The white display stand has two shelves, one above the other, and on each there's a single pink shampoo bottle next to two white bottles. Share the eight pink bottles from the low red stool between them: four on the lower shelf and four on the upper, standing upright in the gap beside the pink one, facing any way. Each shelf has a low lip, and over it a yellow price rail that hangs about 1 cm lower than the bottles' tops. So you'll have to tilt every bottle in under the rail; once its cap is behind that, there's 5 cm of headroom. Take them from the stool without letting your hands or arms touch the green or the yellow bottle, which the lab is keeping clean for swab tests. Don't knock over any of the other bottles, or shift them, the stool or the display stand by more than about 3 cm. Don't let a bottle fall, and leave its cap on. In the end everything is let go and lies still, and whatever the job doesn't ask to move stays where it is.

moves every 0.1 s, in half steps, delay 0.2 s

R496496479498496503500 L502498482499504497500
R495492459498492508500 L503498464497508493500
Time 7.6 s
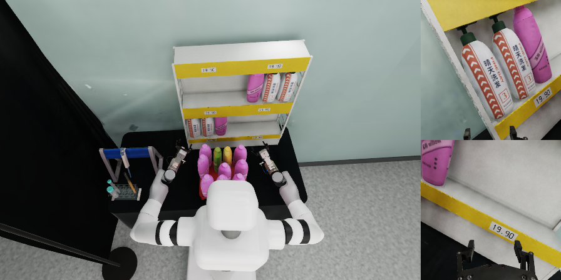C555 R566809450469509595588465532070e608783312 L452802454531506595587540470070e411781316

R491488419495486511500 L502498431496514488500
R485484390493480515500 L505496404493518484500
R482486372492476516500 L506500387490520482500
R481486366492474516500 L510498377490524482500
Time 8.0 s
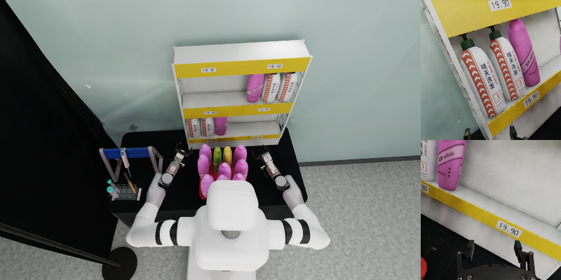C555 R565807442463509593588470538070e611782307 L454800447537505593587534464070e409780311

R479488363492474514500 L511500375489524484500
R476490363493474512500 L510500380488522485500
R474492369493476512500 L517502388489522487500
R475494377494476510500 L521502398488520488500
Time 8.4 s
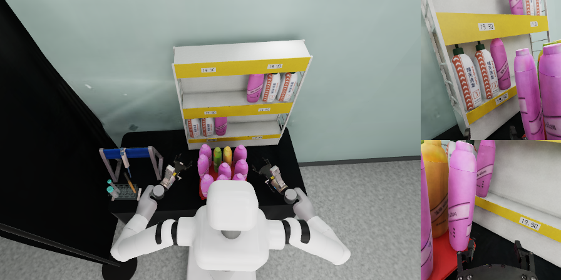C555 R560803413444507583581484556070e623769289 L456798421553504585583518447070e398770295

R471494375492476509500 L526500401488520488500
R468494368492474509500 L530496397488520488500
R467492367490474508500 L525500417488516493500
R471492375490474505500 L520500440490512496500
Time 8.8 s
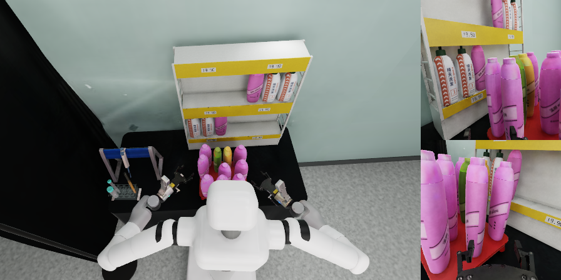C555 R556800391432505573573491568070e630756281 L460797403564504577576508436070e392760287

R476492401492478505500 L509500470495506497500
R485496430493484503500 L503502488
R493498465494494501500
R498500487
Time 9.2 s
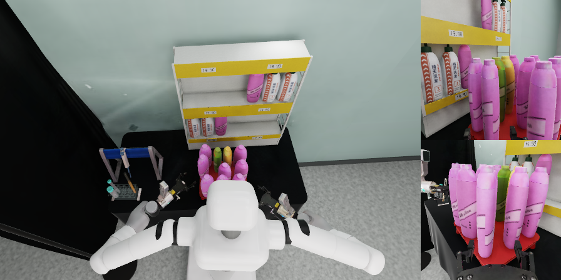C555 R549798366419504559559498581070e635740280 L464797391570505571571500430070e389752283

hold
hold
hold
hold
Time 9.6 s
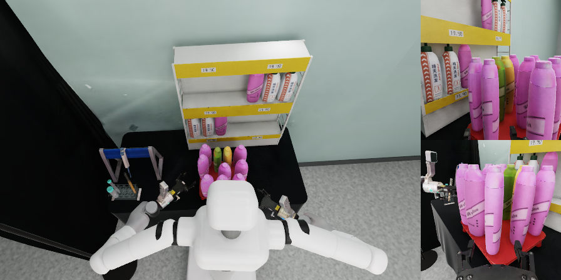C555 R549797363419505558558500582070e636738280 L464797391570505571571500430070e390752283

R486500508 L511500516500494500500
R474500515500502500500 L523502531502490501500
R454496528502504501500 L541496532503488499500
R443494540502506501500 L550494529501488498500
R438490544 L553492532499492497500
R441490543 L548492541
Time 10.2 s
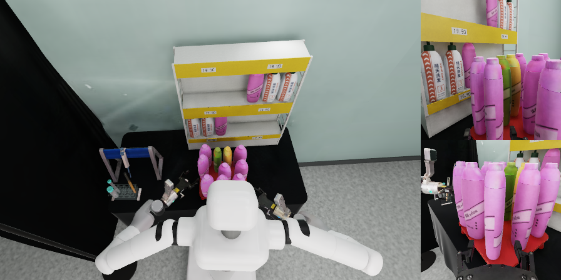C555 R543799367420507559560500580070e634744279 L468798396565506576576501435070e392758284

R451492538 L542492547
R460490532 L537494546
R471494524 L531496538
R476496520 L524496529
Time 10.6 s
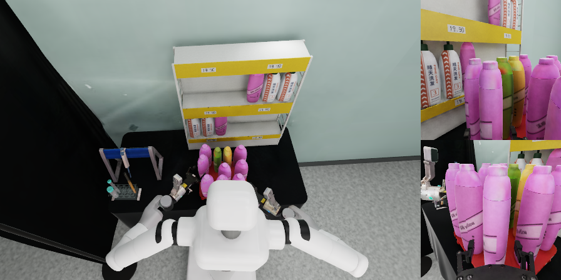C555 R532798374421506560561500580070e629757279 L477797403563506577577500437070e397768288

R485500512502502501460 L515498518502500501460
R491502506500502500460 L508498510502500501460
R498502503500500500463 L504498505500500500464
R499500502500498500479 L502498504500500500479
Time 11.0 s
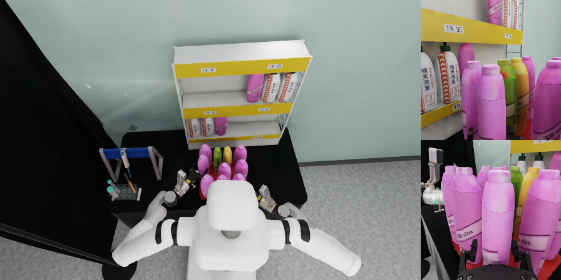C555 R528797378421505561561500579051e626762280 L481797408563505577577500437051e400772291

R500488500500500500479 L500484500500500500479
R501474498500500500479 L499470494500500500479
R515462495502502501490 L490460478504502498490
R526454495502502504490 L483456463505502496490
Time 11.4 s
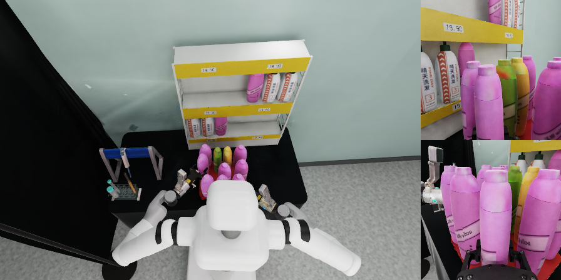C555 R528797378421506561561500579044e627761280 L481796408563507577577500437044e400771291

R557468491503506507490 L474466447
R583480490505510508490 L470472437504502498490
R595502506500514504490 L469478439
R593514524498514503490 L471482444502500497490
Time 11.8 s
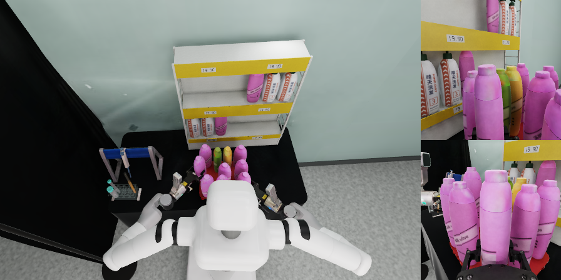C555 R537790377423502564564501577044e631752280 L477790400564504577577500436044e395763286

R578512553499514502490 L469480451
R566510576498514499490 L468478457502500497490
R544500597497512498490 L471474487504496498490
R530498608494510499490 L473470514504494498490
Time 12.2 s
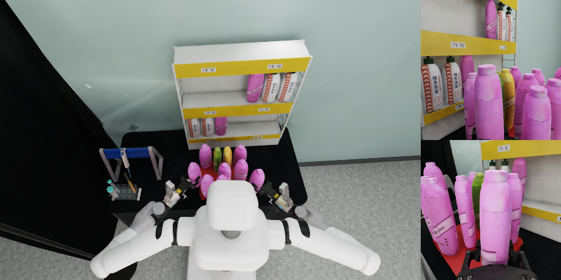C555 R554793384430503571571505570044e634746281 L470786389564502577577499436044e390751280

R512488618493508500490 L474456561504490498490
R505484625491508499490 L477448594504488498490
R495474626491508499490 L479428614506486499490
R491470626490508501490 L478416616502486501490
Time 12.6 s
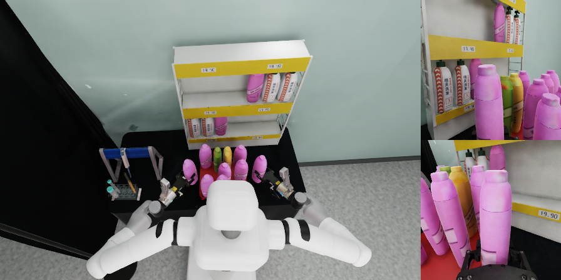C555 R560796404435512575576510564044e632755289 L464782395559502580580497441044e389748281

R480466621490506501490 L487408609501488503490
R473464617488506500490 L496406603501490503490
R465464610487506502490 L511402596497494501490
R461462605488506504490 L521396595496494500490
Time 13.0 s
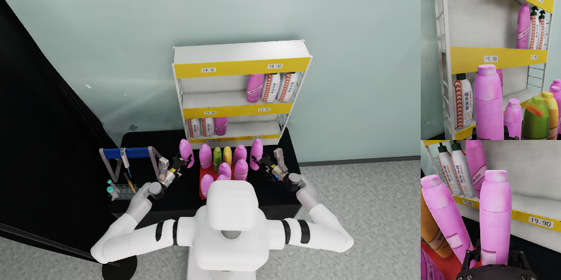C555 R557796427440522577580516558044e626766303 L460770417551506586586496449044e388752294

R466466582491504504490 L536384590497494498490
R474468561496502502490 L549378584495496497490
R487478532 L563376574491498495490
R494484513 L569374568491498495490
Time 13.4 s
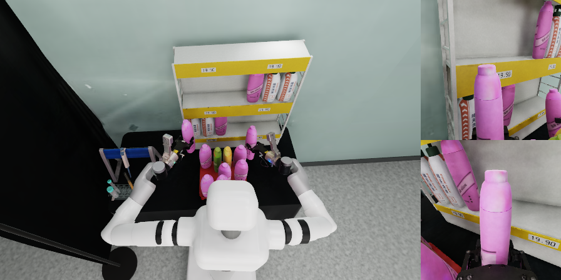C555 R552793443442530576582522553044e618772319 L463757433547514587588493454044e390758309

R500490504 L562394548495500497490
R498490503 L549416530498500496490
R498490503 L526452516
R498492503 L511474505
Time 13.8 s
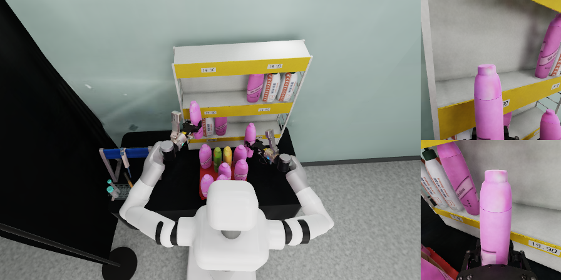C555 R550791447442531576582523553044e617773322 L475739446545522586589487457044e402762334

R498492503 L502488501
R499496502 L502490501
L502490501
L500490500
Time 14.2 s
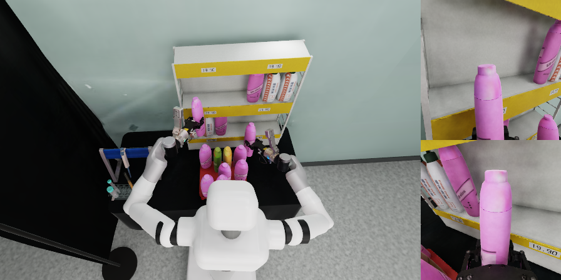C555 R550790447442530576582523553044e616773322 L478735448545522586589486457044e405762340

L500492500
L500492500
L500494500
L500496500
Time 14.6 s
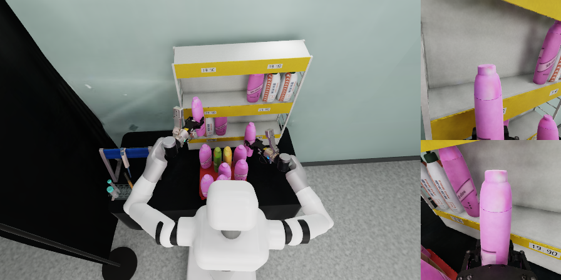C555 R550790447442530576582523553044e616773322 L478734448545522586589486457044e406762340

hold
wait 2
R496496514496502500490 L516484505496500500490
R492492528493502500490 L530470512493498500490
R482480548493502500490 L560446520489500498490
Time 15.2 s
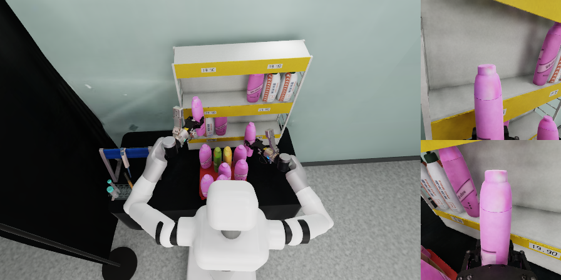C555 R550790447442529576582523553044e616773322 L478733448545522587589486457044e406762340

R477476561490502501490 L577434528486500496490
R475468560490502501490 L586424532486500496490
R477464554493504500490 L582426534485498498490e569418582
R476460546 L574432536487498499490e554406566
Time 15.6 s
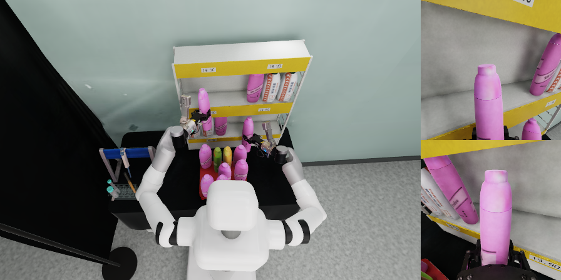C555 R547788457444535575583526550044e610772333 L489724453543530585590481461044e419757355

R474460543497502501490 L559436541490494501490
R479462539502502501490 L555446543490494501490
R477464533507500500490 L557454542490498501490e553418532
R476468532513500498490 L552458541496498502490e543424522
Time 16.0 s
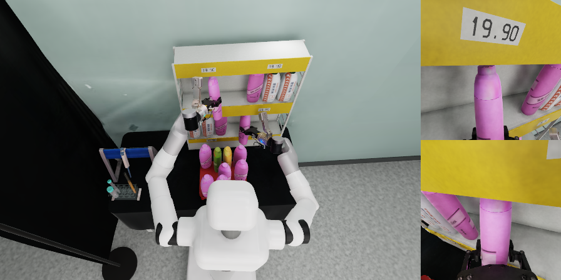C555 R543781466446537575584528547044e604770342 L502711461540537584591476467044e433742368

R472468534518500497490 L548458541505494503490
R471474532523498497490 L551464539514494504490
R473482525525498497490 L554468538518496504490
R477498519524500496490 L547482534524496507490
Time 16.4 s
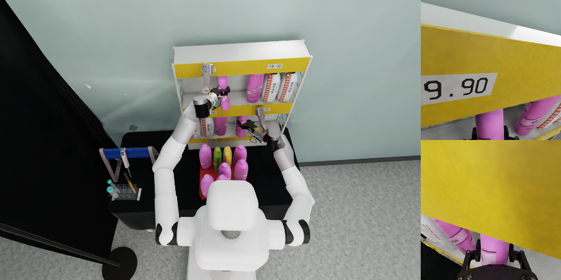C555 R538774473446529579584521549044e600769347 L512702469538537585592476469044e443729372

R474510515524500496490 L545492530527496510490
R474528512524500496490 L544514524529496513490
R473540509525500494490 L544528520531496514490
R479546504518500494490 L540548515526498511490
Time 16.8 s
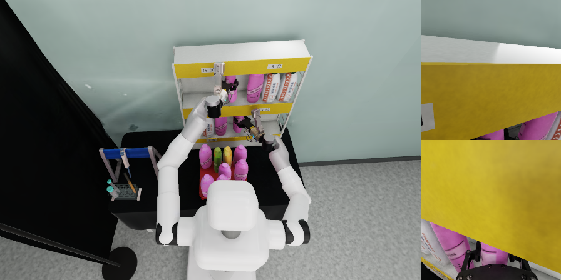C555 R533772478447514583585509552044e596770348 L521697476533521592594486469044e449727373

R483544501511500497490 L536556510522498511490
R493534500 L521552508511498509490
R496528500 L512544503
R500514500499500497514 L501522503502498501514
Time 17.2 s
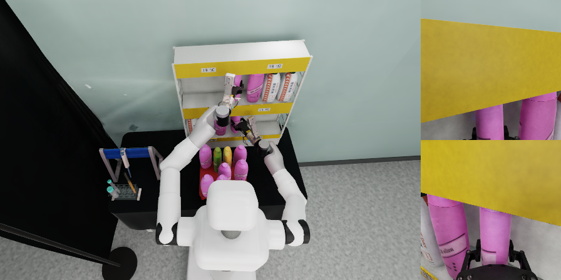C555 R530779479447505585585500553044e592773348 L528704479530506595595499470044e450732373

R498504499501500498513 L497510501502498501513
R505504489498500499511 L492506483499500502511e479496499
R511510478 L487512468e467502496
R522514469 L480508452
